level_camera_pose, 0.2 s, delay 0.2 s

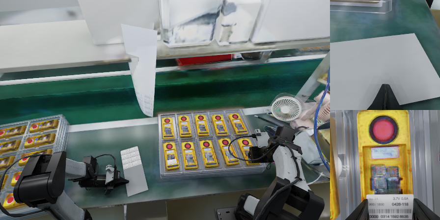R 389 755 364, -2 91 41, 100 1 3, 43. L -212 833 276, 89 45 11, 13 -2 -99, 0. Camera 847, -3 76 65, 100 3 0
R597689341498591541600501503043 L447708319589545511513498401000

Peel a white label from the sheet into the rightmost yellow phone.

R597691341495591540600501509039 L445712319585552510512499401000
